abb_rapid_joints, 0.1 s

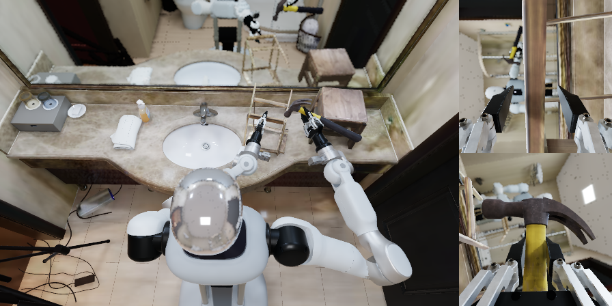R joints -84 22 45 111 -15 10 12, 560 -341 431, 91 38 16, -8 -22 97, 27. L joints 29 -91 26 -86 83 35 24, 636 -199 291, 93 -35 -5, -4 3 -100, 58. Camera -160 -36 1294, 50 1 -86, 2 -100 1
T_ROB_R: MoveAbsJ [-83.6,22.3,45.2,110.6,-15.3,10.5,11.8], vmax, fine, tool0;
T_ROB_R: g_MoveTo 26.8;
T_ROB_L: MoveAbsJ [29.4,-91.4,25.7,-85.6,82.6,35.5,23.5], vmax, fine, tool0;
T_ROB_L: g_MoveTo 58.5;

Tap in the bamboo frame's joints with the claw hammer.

T_ROB_R: g_MoveTo 0.0;
T_ROB_L: MoveAbsJ [26.3,-91.6,28.1,-82.8,79.1,38.4,22.2], vmax, fine, tool0;
T_ROB_L: g_MoveTo 57.3;
